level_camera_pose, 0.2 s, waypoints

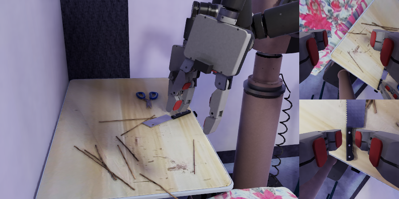R 119 614 1272, -14 98 -11, -59 1 80, 37. L 106 406 777, -28 96 -5, -71 -17 68, 105. Camera 659, 0 41 91, 100 0 0
R530654568486598489441501580037 L527601444472596495429483568105

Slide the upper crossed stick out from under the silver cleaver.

R530654568486598489440501580041
